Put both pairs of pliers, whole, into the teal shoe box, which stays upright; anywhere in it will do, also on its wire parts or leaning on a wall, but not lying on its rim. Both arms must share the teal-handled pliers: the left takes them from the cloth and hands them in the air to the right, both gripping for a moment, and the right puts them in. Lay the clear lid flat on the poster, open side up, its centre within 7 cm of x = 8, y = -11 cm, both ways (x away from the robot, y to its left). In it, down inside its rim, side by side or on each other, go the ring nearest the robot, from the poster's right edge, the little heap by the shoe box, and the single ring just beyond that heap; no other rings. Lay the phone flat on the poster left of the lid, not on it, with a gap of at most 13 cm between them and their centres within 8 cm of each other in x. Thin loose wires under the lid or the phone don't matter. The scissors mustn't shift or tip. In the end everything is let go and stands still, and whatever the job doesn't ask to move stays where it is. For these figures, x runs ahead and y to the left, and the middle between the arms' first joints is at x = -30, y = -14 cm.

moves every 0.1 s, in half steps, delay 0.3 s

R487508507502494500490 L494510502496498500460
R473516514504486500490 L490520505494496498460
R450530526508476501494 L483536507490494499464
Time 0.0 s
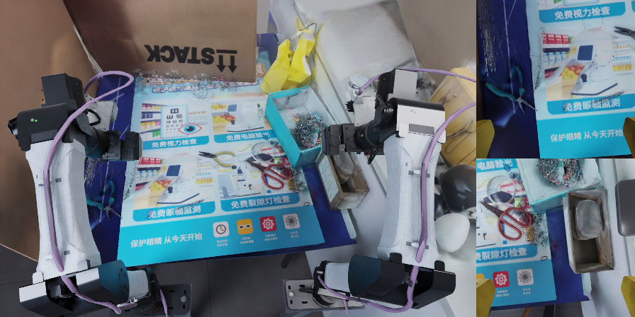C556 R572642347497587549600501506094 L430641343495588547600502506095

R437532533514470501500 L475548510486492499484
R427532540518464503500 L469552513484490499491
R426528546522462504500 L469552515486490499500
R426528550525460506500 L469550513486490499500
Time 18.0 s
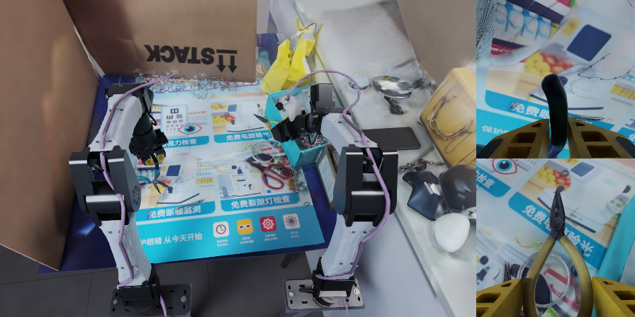C556 R540682396443566549571509570050 L443683363504600493586500551013

R591454557513544493490 L549528512490476499490
R591468561511544493490 L549528514490476501490
R592480565511544493490 L547526514492476501490
R580500568503540490490 L547526514492476501490
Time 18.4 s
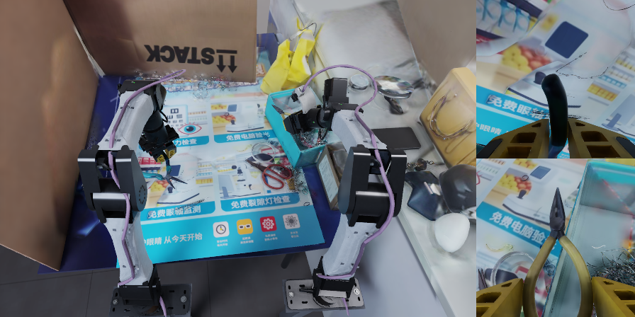C556 R552678401454566560583507556050 L451683365505600494581500559013

R568520565495536488490 L547528514492476501490
R545534557485524485490 L547528516492476501490
R528546544476516482490 L549530516490476501490
R515550533472512482490 L549532514490476499490
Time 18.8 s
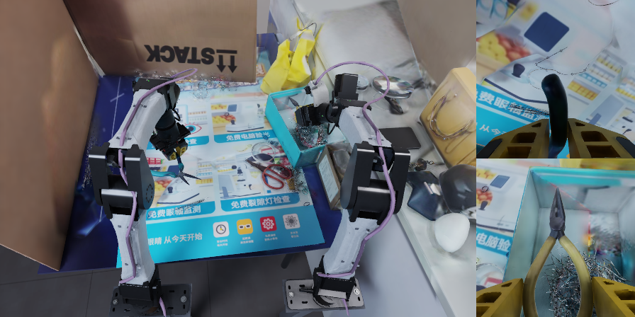C556 R562679409467567566591505541050 L458683367505600495575500566013

R508550523472508482490 L547532512490476499490
R501534510481506486490 L533530507490482501490
R499528508483504487490 L529530508490482501490
R501520510485504487490 L529530508490484501490
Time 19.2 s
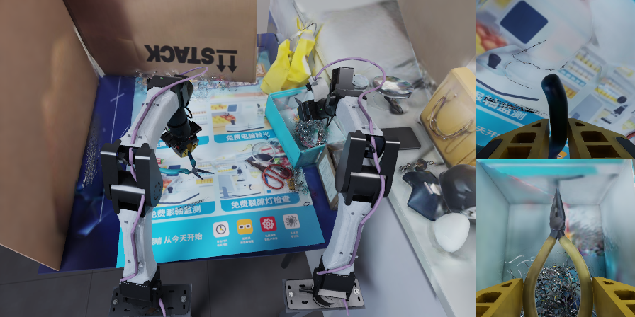C556 R566687416475577559594504535050 L466684370506600495569499572013

R504516520487504489490 L529530508490484501490
R503514514491504489490 L522530502490488501490
R500516506491502491490 L520530500490490501490
R500514506491502491490 L516530501490490501490
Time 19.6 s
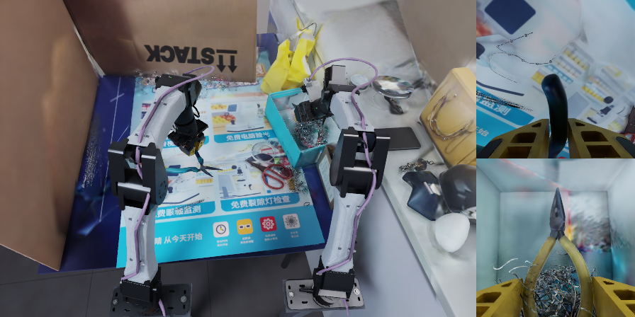C556 R565691419477582552594504534050 L470684372506600496564499577013

R499512512493502491490 L518530505490490503490
R499512514493502491490 L522532504490490501490
R499514510491502489490 L522532502490492501490
R501512510493502491490 L518532501490492501490
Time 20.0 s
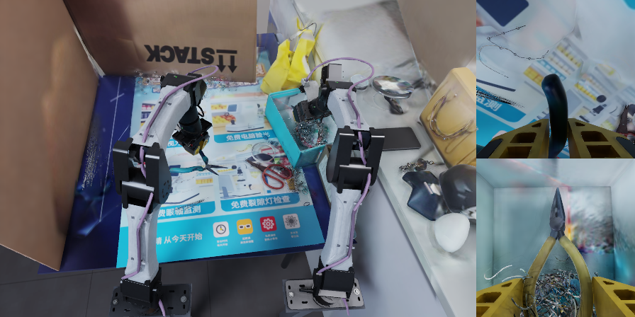C556 R564693419478585548594504534050 L473684372507600496561499579013

R502508504495502490490 L510530499490494503490
R504504500497502492490 L506530500492496503490
R504500502499502492490 L504530498492496503490
R504498504501502492490 L504530498492498503490
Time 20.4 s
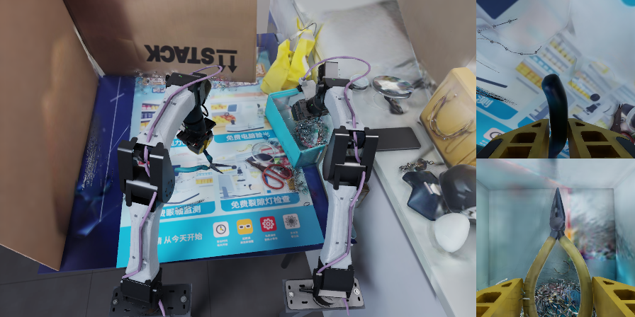C556 R564695421480587545594504534050 L475685373507600496559499581013

R504498506501502492490 L504530498492498503490
R504496506502502494490 L504530498492498503490
R502496506502502494490 L502530498492498503490
R502496506502502494490 L502530498492498503490
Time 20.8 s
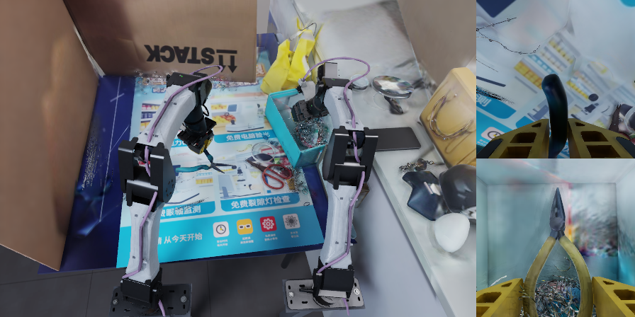C556 R564696420480587544594504534050 L475684373507600496558499581013

R502496506502502494490 L502530498492498503490
R502496506502502494490 L502530498492498503490
R502496506502502494490 L502530498492498503490
R502498506502502494490 L502528498492500503490
R502500504 L502524498492500501490
L500516498
R502502502 L500506498
hold
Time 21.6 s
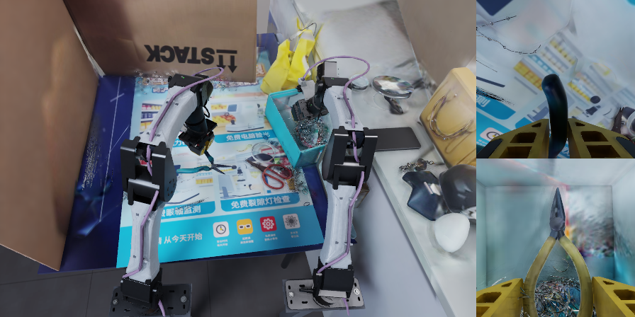C556 R564695421482587545594502534050 L476687373506600493558502582013

hold
hold
R500502502500500500515
R500502502500500500515
R500502502500500500514
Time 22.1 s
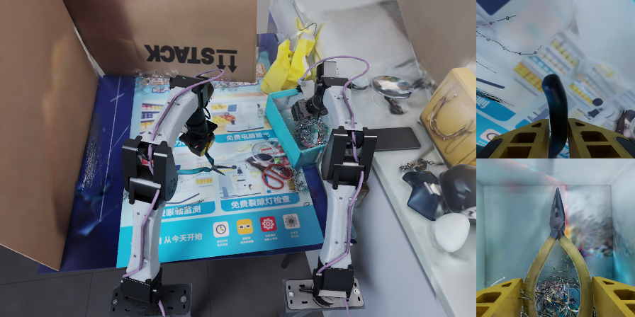C556 R564695421483588545594501533050 L476688373506600493558503582013

R500506498
R500508496
R500510496
R503482490500500500500
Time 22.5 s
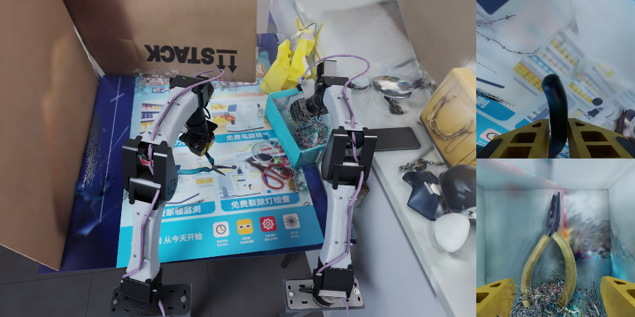C556 R564694421483587546594501533063 L476688373507599492558502582013

R505454486502500502500
R508410475506502503500
R509366467512502505500
R498348450519498507500
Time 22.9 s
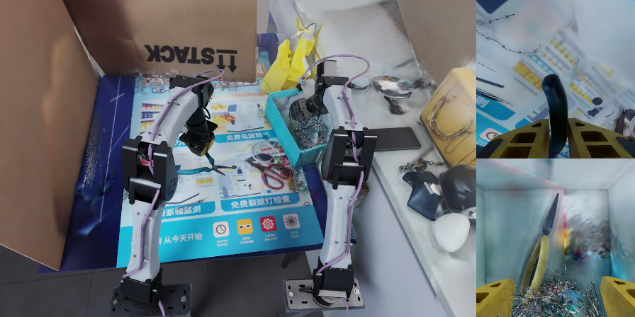C556 R564694421483587546594501533063 L476688373507599492558503582013

R483348435521494506500
R471392420519488508500
R461440421515484507500
R454478426511482507500
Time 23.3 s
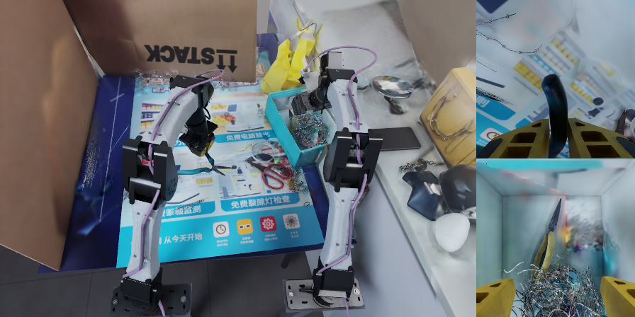C556 R563677416482584551594500534063 L476688373507599492558503582013

R446486434513480507500
R439480437517478507500
R439470437521478506500
R439466441523478508500
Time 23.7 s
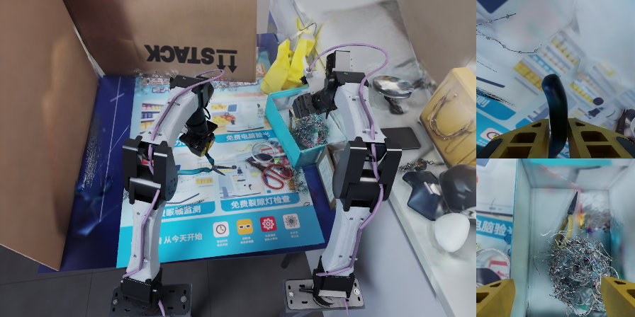C556 R558673403477583551592502538063 L476688373507599492558503582013

R437470441523478508500
R437480443521478508500
R435486441521478508500
R433488441519480508500
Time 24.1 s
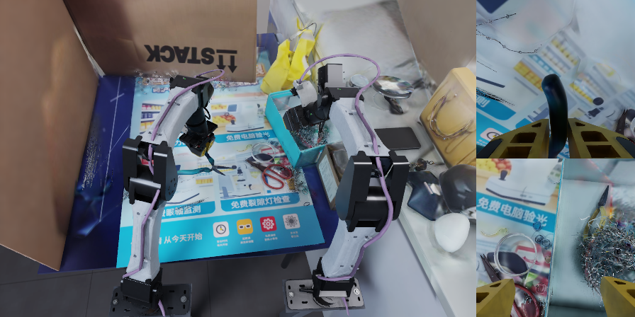C556 R549671392470579553588502547064 L476688373507599492558503582013

R433488441519480508500
R433486443519480508500
R435488441517482511500
R437490441517484511500
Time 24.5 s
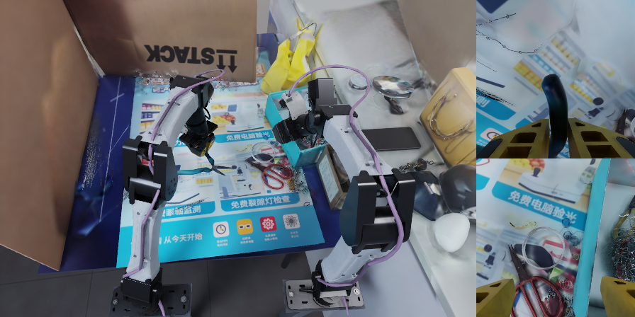C556 R539672382463575554583502555064 L476688373507599492558503582013

R437492439515484513500
R437494441515484513500
R437494441515484513500
R435496445513484513500
